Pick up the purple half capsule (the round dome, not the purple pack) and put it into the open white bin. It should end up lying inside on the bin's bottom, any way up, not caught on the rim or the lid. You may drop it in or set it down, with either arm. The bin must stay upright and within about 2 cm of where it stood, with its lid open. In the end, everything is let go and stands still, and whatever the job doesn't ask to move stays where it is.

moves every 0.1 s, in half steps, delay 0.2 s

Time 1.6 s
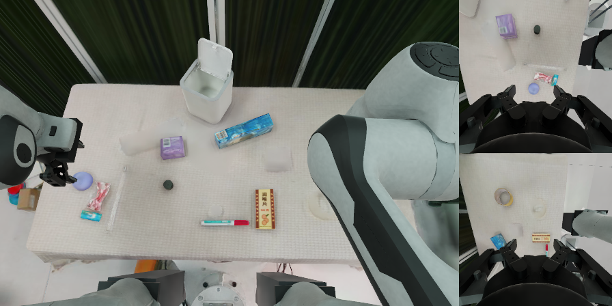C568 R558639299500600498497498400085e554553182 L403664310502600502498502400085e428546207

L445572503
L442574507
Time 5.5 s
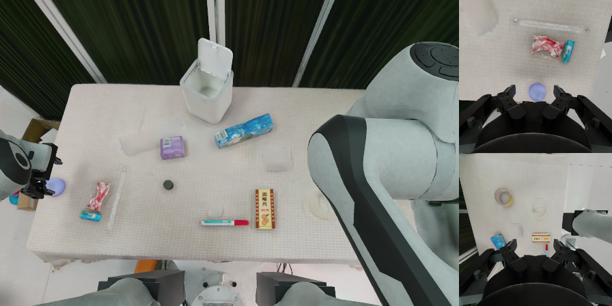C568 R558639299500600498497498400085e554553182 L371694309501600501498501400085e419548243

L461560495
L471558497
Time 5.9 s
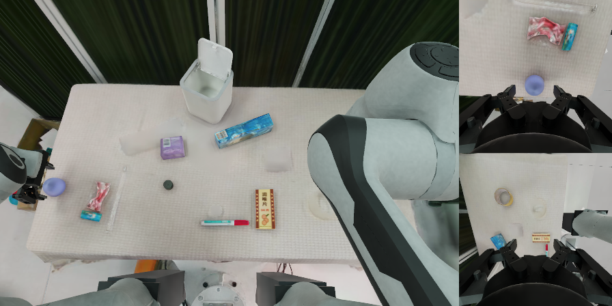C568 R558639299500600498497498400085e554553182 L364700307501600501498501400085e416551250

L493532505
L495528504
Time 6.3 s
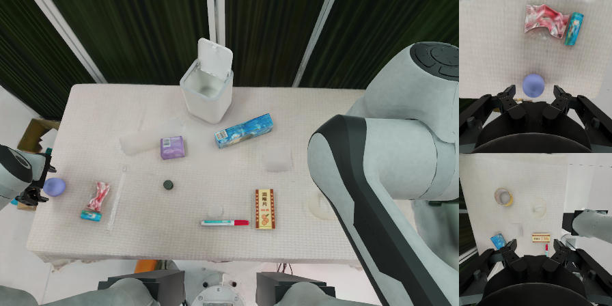C568 R558639299500600498497498400085e554553182 L362704306500600500498500400085e414554255

L497524503
L497522503
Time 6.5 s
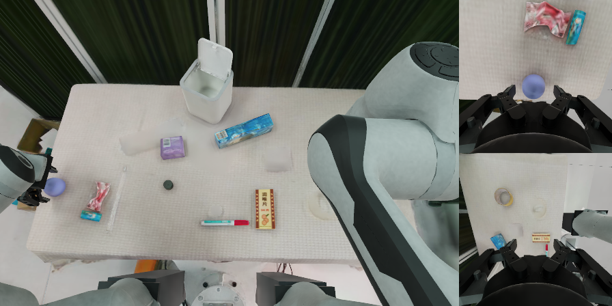C568 R558639299500600498497498400085e554553182 L362706306500600500497500400085e414554257

L497522503
L497518503
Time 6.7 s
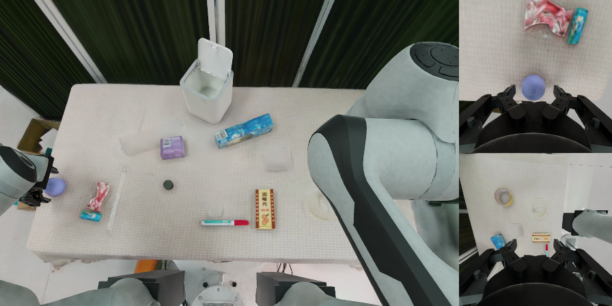C568 R558639299500600498497498400085e554553182 L362707306500600500497500400085e413555258

L497514503
L497510503
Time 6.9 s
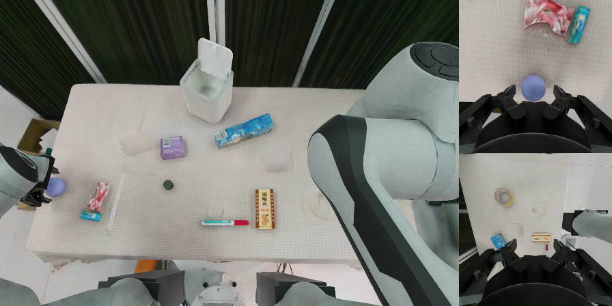C568 R558639299500600498497498400085e554553182 L362709306500600500497500400085e413556259

L499506503
L499504503
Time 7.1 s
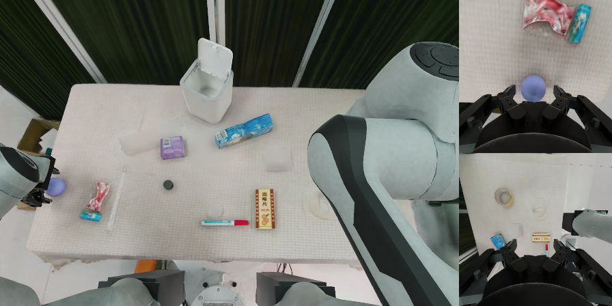C568 R558639299500600498497498400085e554553182 L362709306500600500497500400085e413556260

hold
hold
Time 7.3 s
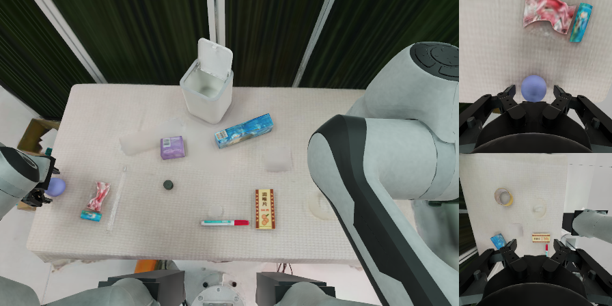C568 R558639299500600498497498400085e554553182 L362710307500600500497500400085e412557260

hold
hold
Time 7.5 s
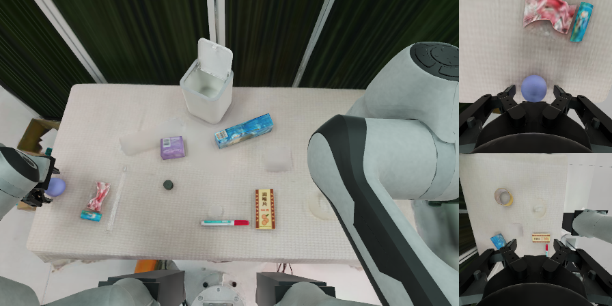C568 R558639299500600498497498400085e554553182 L362710307501600500497500400085e412557260

hold
L500500500501500502460
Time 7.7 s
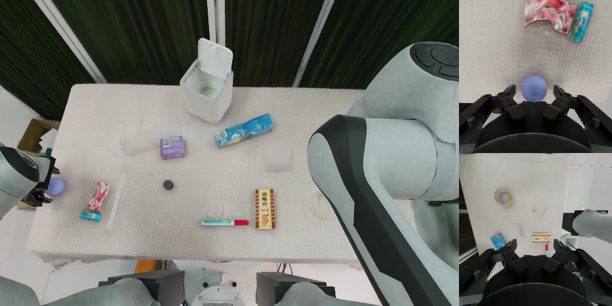C568 R558639299500600498497498400085e554553182 L362710307501600500497500400085e412557260

L500500500501500502460
L501500497500500500460
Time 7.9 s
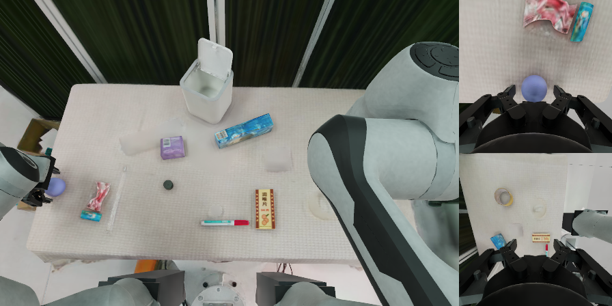C568 R558639299500600498497498400085e554553182 L362710307501600500497500400084e412557260

L503500497500500500460
L503500497500500500460
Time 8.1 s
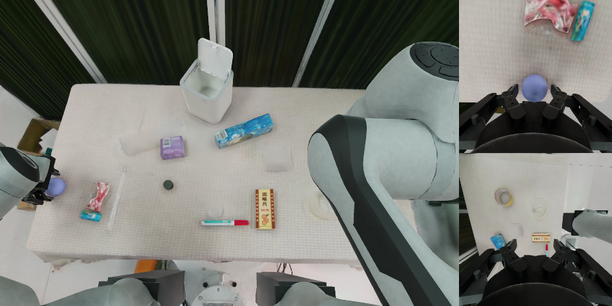C568 R558639299500600498497498400085e554553182 L362710307500600500497500400068e412557260

L503500497500500500460
L503500497500500500460
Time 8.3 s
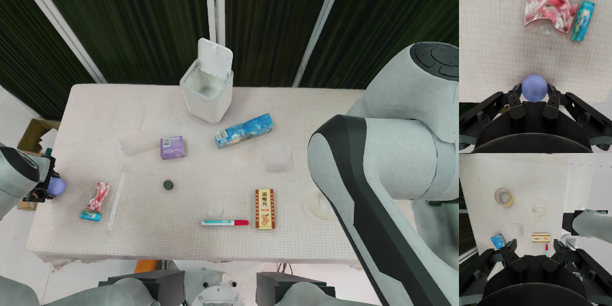C568 R558639299500600498497498400085e554553182 L362710307500600500497500400056e412557260

L503500497500500500460
L503500497
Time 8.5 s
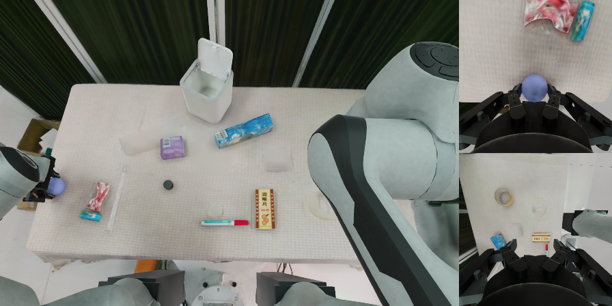C568 R558639299500600498497498400085e554553182 L362710307500600500497500400056e412557260

L503500497
L503500497
L503500497
L512470504
L524438510
L554408530498492501490
L582382546499484498490
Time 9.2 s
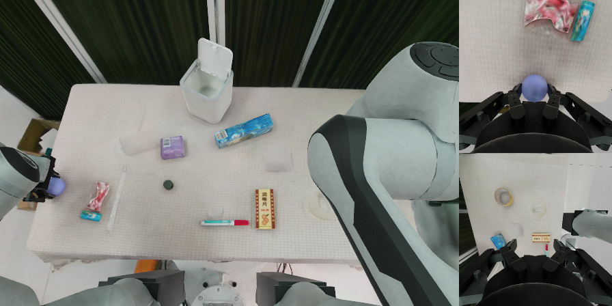C568 R558639299500600498497498400085e554553182 L362709307500600500497500400056e412556260

L596386553501478497490
L595400547501476497490
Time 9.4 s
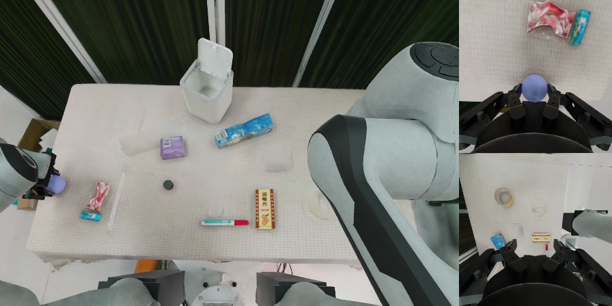C568 R558639299500600498497498400085e554553182 L364705309499600500498500400056e415554256

L586418535499474498490
L560442518497478499490
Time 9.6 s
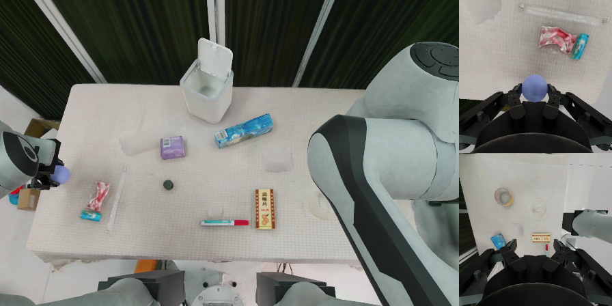C568 R558639299500600498497498400085e554553182 L372697315499600500502500400056e418551251

L556450520497476499490
L559452523497476499490
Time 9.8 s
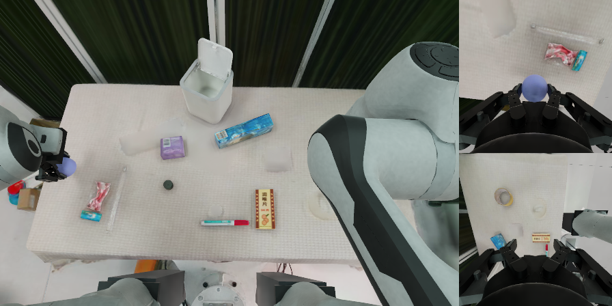C568 R558639299500600498497498400085e554553182 L378692319500600501507501400056e421549246

L570450532497474499490
L557454528497478499490
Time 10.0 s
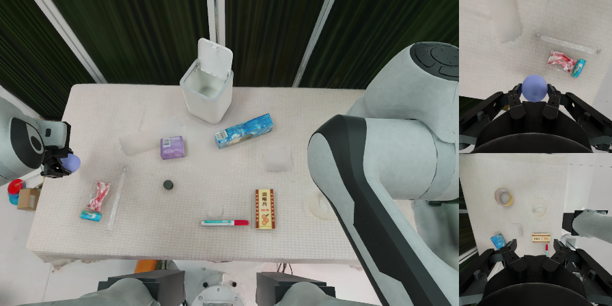C568 R558639299500600498497498400085e554553182 L382689320500600501512501401056e422548244

L560452534496478502490
L559450536496476502490
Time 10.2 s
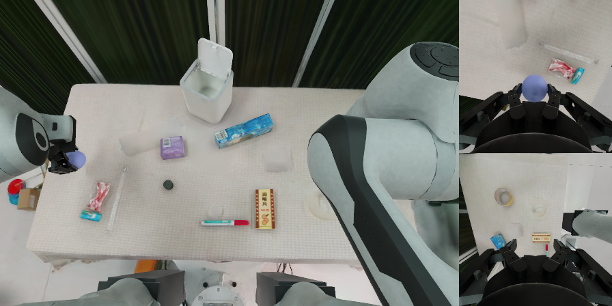C568 R558639299500600498497498400085e554553182 L386688322501600501517501401056e423548243

L564448545496474502490
L552454537496480502490
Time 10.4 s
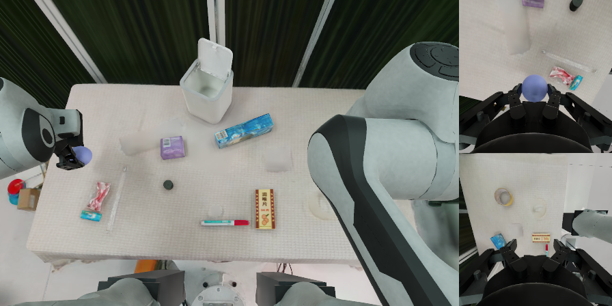C568 R558639299500600498497498400085e554553182 L392685325501600501522501403056e424547241

L553454539496478502490
L556454540497476503490
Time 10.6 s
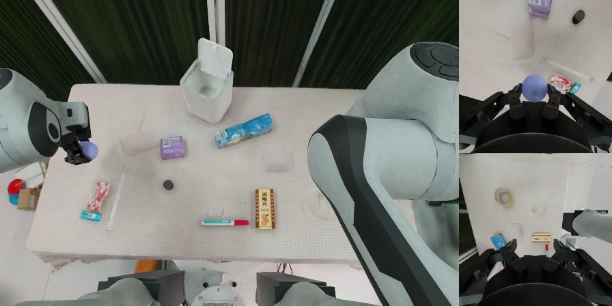C568 R558639299500600498497498400085e554553182 L398683328501600502528501404056e425547240

L562452545497474503490
L550456537495480504490
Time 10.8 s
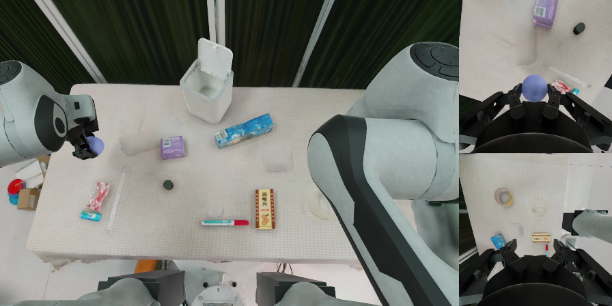C568 R558639299500600498497498400085e554553182 L402681331502600502532501405056e426547240

L554456540495478504490
L555456542495476504490
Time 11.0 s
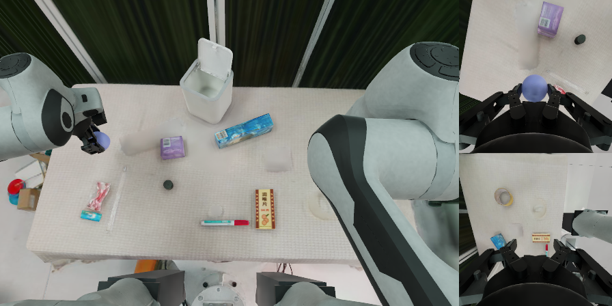C568 R558639299500600498497498400085e554553182 L408679334502600502537501407056e427547240

L561456548495474504490
L549462540495478504490
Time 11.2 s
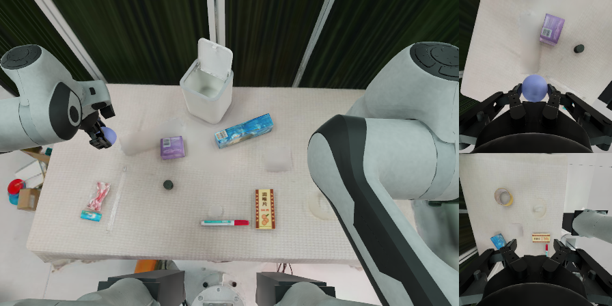C568 R558639299500600498497498400085e554553182 L412677337502600502541501409056e428547240

L551464544495478504490
L554466547495476504490
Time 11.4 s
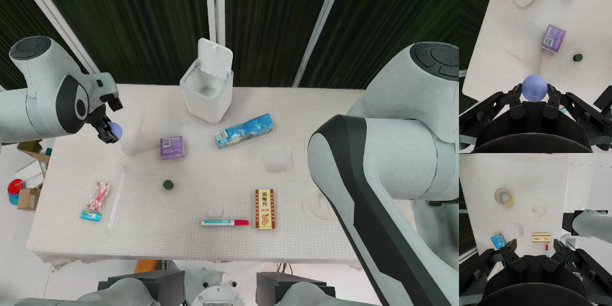C568 R558639299500600498497498400085e554553182 L418674340502600502546501411056e428547240

L561466553495474504490
L550472546495478504490
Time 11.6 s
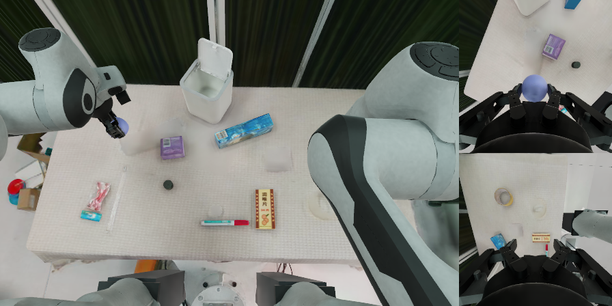C568 R558639299500600498497498400085e554553182 L422672342502600502549501413056e429547241

L553470549494478502490
L554468551494474502490
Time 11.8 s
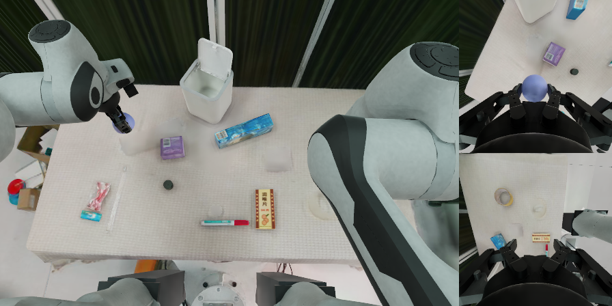C568 R558639299500600498497498400085e554553182 L427670345502600502554501416056e430547242

L563464556494472502490
L551468548494476502490
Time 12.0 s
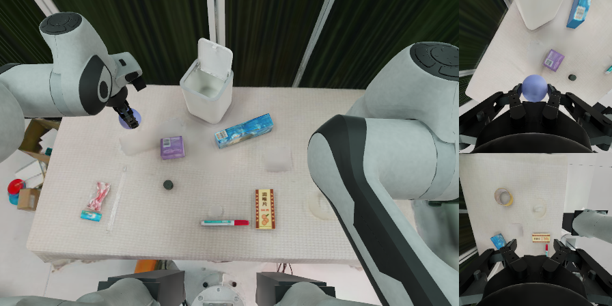C568 R558639299500600498497498400085e554553182 L432668348501600502557501418056e431547243

L558470550494476502490
L561470553496474502490
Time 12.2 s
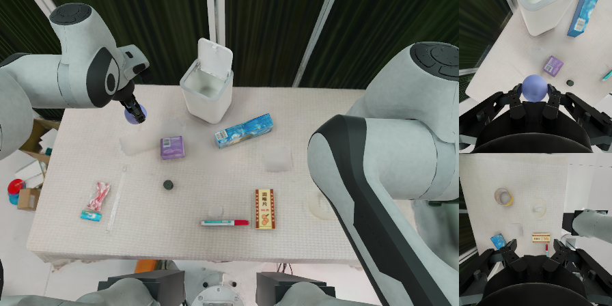C568 R558639299500600498497498400085e554553182 L437666351501600502562501421056e432548245

L568470558496472502490
L556474550496476502490
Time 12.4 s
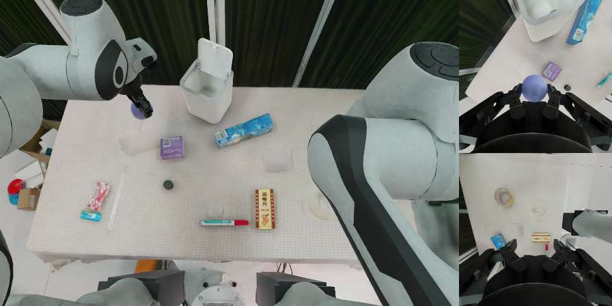C568 R558639299500600498497498400085e554553182 L440665353501600502564501423056e433548246

L558476551494476502490
L562480554494474502490
